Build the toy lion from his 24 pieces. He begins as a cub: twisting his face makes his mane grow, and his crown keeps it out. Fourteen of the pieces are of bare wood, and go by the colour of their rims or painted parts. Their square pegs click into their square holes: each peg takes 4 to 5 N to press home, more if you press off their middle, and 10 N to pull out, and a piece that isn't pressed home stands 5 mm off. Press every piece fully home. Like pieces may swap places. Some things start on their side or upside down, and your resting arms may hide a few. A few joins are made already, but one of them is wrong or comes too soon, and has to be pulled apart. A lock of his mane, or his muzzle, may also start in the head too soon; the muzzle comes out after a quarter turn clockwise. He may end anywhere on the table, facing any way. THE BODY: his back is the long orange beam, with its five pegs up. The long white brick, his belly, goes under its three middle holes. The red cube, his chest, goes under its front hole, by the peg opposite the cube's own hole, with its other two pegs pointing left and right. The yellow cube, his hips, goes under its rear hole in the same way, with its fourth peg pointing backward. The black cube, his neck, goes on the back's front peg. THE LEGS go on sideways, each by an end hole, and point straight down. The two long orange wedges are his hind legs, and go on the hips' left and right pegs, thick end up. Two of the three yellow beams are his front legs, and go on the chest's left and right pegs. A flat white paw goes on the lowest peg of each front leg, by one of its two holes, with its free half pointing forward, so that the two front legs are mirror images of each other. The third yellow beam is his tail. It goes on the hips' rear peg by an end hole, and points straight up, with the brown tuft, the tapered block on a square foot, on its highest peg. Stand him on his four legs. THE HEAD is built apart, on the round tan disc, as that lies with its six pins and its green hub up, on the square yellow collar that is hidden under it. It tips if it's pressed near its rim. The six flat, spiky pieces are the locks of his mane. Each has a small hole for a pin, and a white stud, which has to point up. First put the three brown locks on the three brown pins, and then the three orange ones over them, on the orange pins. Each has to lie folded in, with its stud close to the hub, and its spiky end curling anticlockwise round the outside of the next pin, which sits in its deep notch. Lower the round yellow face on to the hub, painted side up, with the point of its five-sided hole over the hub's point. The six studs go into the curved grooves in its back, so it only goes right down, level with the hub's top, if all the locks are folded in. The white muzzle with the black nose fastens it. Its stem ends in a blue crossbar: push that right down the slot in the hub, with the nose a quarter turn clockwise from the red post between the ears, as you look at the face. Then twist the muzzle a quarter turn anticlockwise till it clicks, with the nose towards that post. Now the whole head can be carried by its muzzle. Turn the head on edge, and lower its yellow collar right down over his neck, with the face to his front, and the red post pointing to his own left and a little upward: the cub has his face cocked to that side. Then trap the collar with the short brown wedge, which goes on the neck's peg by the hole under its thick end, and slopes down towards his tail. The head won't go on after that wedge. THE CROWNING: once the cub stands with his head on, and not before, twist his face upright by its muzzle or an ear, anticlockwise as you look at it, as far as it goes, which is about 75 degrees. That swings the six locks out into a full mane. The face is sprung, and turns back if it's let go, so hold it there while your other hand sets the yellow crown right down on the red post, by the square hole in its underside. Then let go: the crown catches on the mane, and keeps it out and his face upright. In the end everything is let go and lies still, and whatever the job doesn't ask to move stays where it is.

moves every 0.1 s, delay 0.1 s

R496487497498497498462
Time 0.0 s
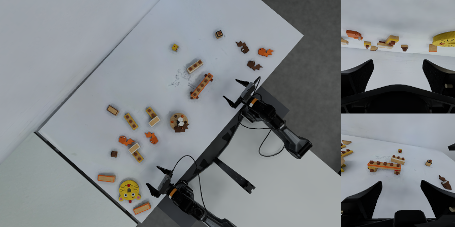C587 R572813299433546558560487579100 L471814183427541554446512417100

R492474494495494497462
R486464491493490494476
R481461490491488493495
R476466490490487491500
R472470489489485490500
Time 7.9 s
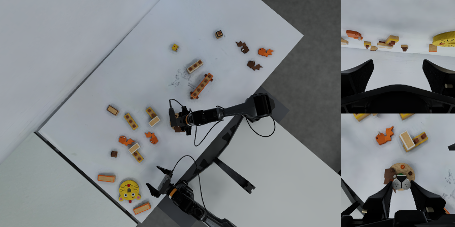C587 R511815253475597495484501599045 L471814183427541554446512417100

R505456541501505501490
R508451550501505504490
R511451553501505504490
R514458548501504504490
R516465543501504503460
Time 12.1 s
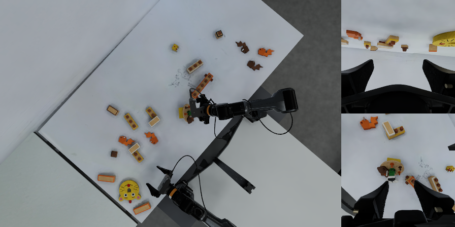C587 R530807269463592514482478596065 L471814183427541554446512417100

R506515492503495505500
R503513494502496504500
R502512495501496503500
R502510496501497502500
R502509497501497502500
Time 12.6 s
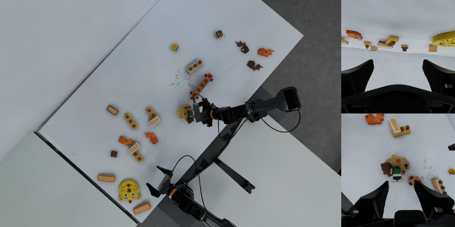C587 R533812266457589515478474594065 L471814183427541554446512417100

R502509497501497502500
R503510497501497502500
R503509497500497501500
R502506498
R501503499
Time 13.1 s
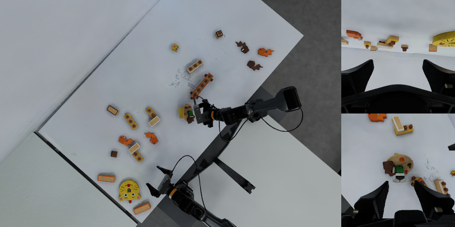C587 R533815265456589514476473593065 L471814183427541554446512417100

R501502499
R501502500
R501502500
R501502500
R501502500
R501502500
R501502499
R501502499
hold
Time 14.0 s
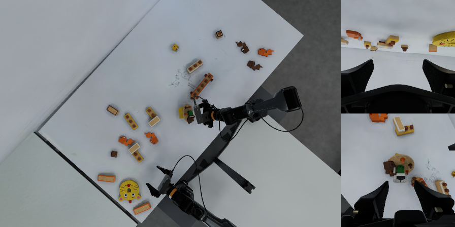C587 R533816265455588513475473593065 L471814183427541554446512417100

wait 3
R498504501
R496508501
R494511502500500501500
R494513503
R495511503
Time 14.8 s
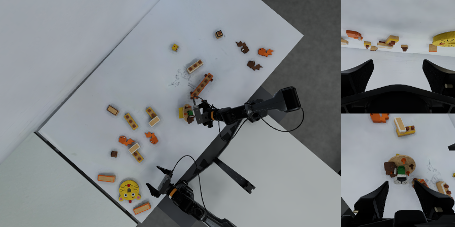C587 R533817265454588512474473593065 L471814183427541554446512417100

R496510502
R496510502
R496511503500500500500
R496510503
R496509502
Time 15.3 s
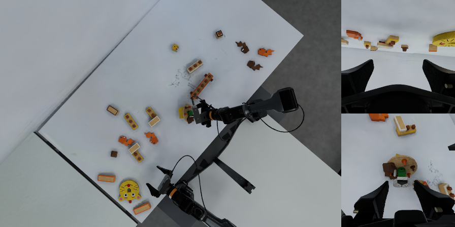C587 R531820265453587512474473593065 L471814183427541554446512417100

R498507502
R499506502
R500505502501501499460
R500504502501501499460
R500504502500501499460
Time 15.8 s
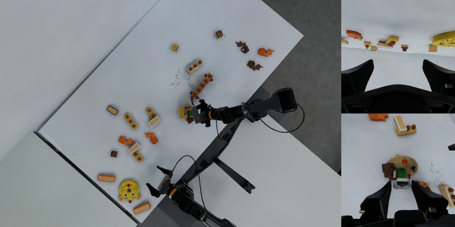C587 R530821265452587512474473593048 L471814183427541554446512417100

R500504501500501499460
R500504501500501499460
R500504501500501499460
R500504501
R500504501
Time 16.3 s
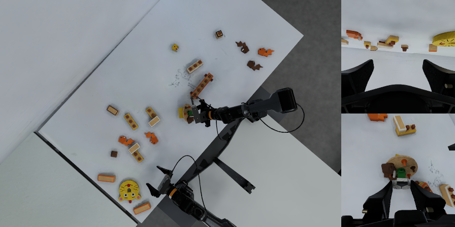C587 R530822265452587512475473593045 L471814183427541554446512417100

R500504501
R500504501
R500504501
R500504501
R500504501
R501503501
R501503501
R501503501
R501503501
R501503501
R500490501
R498476502501501499490
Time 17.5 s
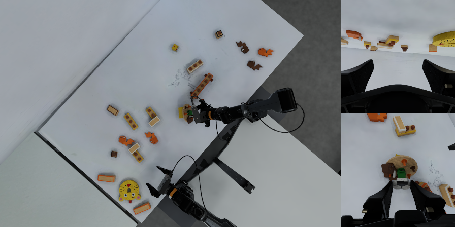C587 R530821265452587512475473593045 L471814183427541554446512417100

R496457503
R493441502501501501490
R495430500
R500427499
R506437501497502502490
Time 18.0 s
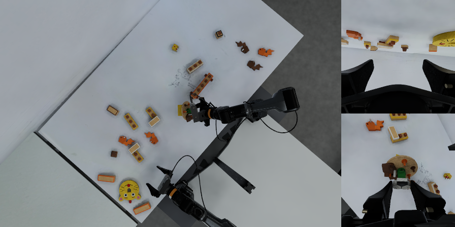C587 R528806267455588516477472593045 L471814183427541554446512417100

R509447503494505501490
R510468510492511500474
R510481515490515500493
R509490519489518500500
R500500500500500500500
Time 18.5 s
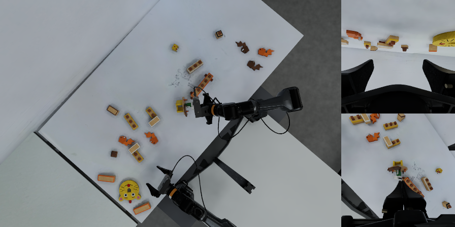C587 R530791271457589515488478597000 L471814183427541554446512417100

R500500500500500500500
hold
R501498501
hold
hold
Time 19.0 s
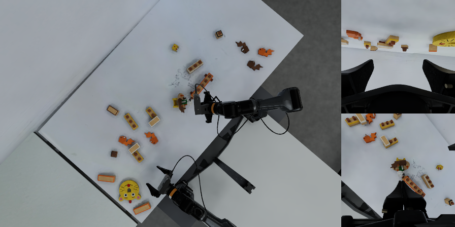C587 R530792272457589515491480598000 L471814183427541554446512417100

hold
R500499500
hold
R500500500
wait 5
R495513502501496503540
R490527506503492505540
R491526505503492505540
R492525506503492506520
R493525506502492507506
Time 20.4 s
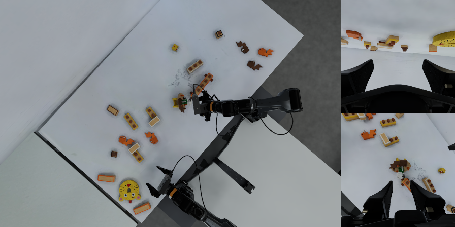C587 R528800274453587514486477596047 L471814183427541554446512417100

R494525506502493507500
R495520505502494506500
R495515504502495506500
R496512503502496505500
R496511502501497503500
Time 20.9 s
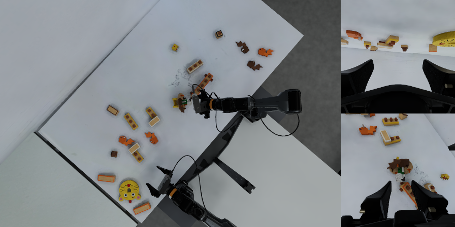C587 R527809276446583512480473594050 L471814183427541554446512417100

R497510502501497502500
R498509502501498502500
R498509502501498502500
R498509501
R498507501501498502500
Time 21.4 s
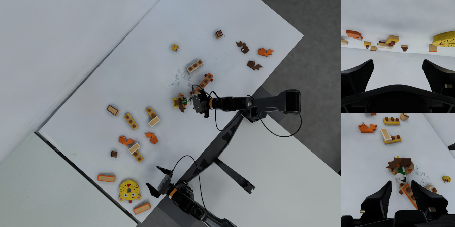C587 R526813277443581512478471593050 L471814183427541554446512417100

R499504501
R499502501
hold
hold
hold
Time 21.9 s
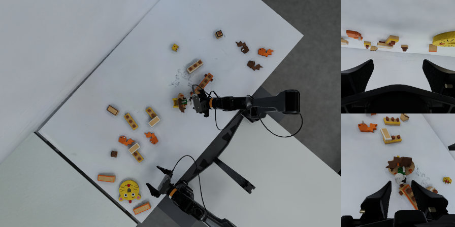C587 R526815278441580511477470593050 L471814183427541554446512417100

hold
R496506500
R492510501
R490513502
R490512502
R492509502
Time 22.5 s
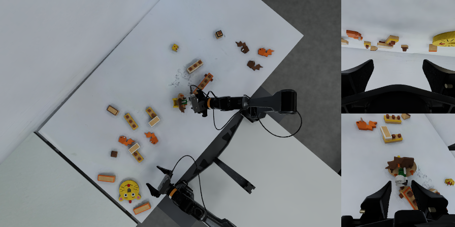C587 R524818278442580511476470592050 L471814183427541554446512417100

R493507502
R494506501
R494506501
R493505501
R495503501
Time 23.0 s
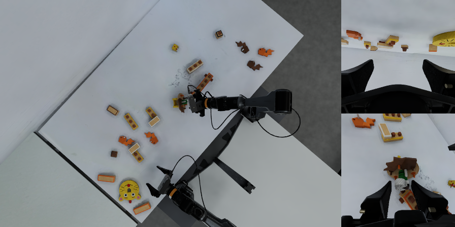C587 R521822278442581511476470592050 L471814183427541554446512417100

R495502501
R495501502
R496500501
R496499501
R497498501
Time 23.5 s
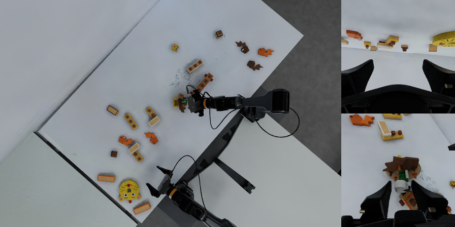C587 R520824279442581511476470592050 L471814183427541554446512417100

R497497501
R498497500
R498497500
R498497500
R498497500
R498497500
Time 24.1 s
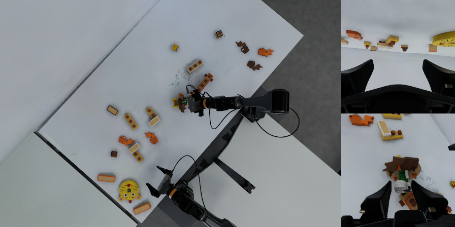C587 R520824279442581511476470592050 L471814183427541554446512417100

R498497500
R498497500
R498497500
R498497500
R498497500
R498497500
R498497500
R498498500
hold
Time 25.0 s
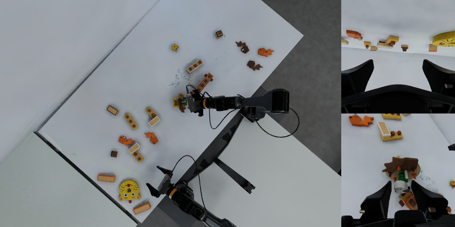C587 R520823279442580511476470592050 L471814183427541554446512417100

hold
hold
R500500500500501500460
R500500500500501500460
R500500500500501500464
R500500500500500500467
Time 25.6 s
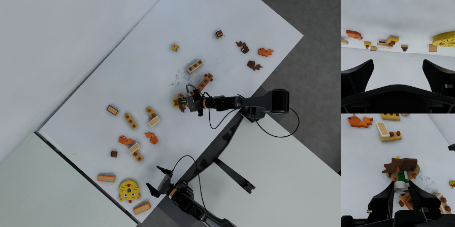C587 R519823279441580512478470593034 L471814183427541554446512417100

R500500500500500500467
R500500500500500499467
R500497500
R500494500
R500491500
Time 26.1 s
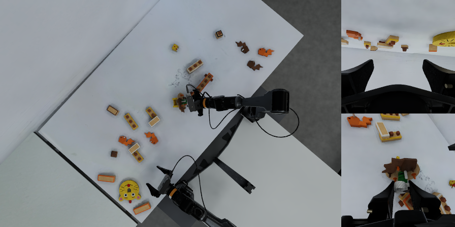C587 R519823279442581512478470593034 L471814183427541554446512417100

R500488500
R500486499
R500485499
R499488499
R499491499
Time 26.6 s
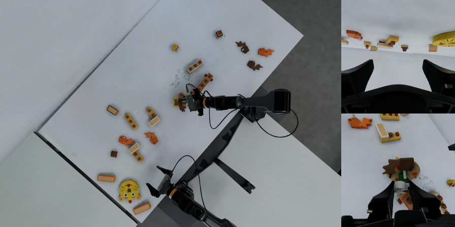C587 R520820280443581512477470593034 L471814183427541554446512417100

R499493499
R499494499
R499494499
R499494499
R499494499
R499494499
R499494499
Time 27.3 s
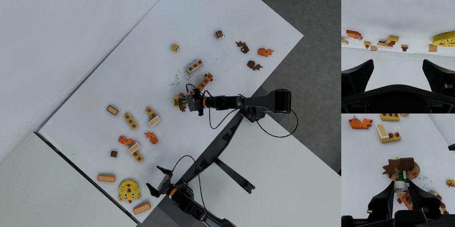C587 R520820280443582512477470593034 L471814183427541554446512417100

R499495499
R499496499
R499496499
R499496499
R499496499
R499496499
R499496499
R499496499
R499497499
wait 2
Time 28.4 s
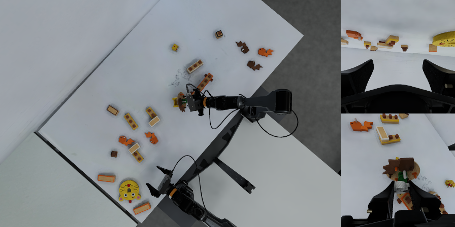C587 R520818279442581512477470593034 L471814183427541554446512417100

hold
R499488501
R498476502501500501490
R498462502
R500454502
R505457507504499498490
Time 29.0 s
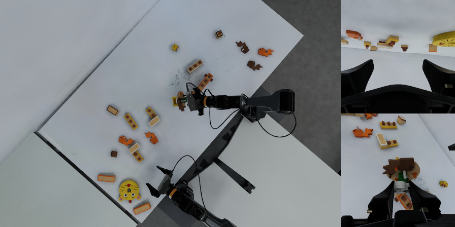C587 R518807280441580513478469592034 L471814183427541554446512417100

R510463512506497495490
R516479523511496492490
R520491531515494490490
R524500538517494488490
R525502540518493487490
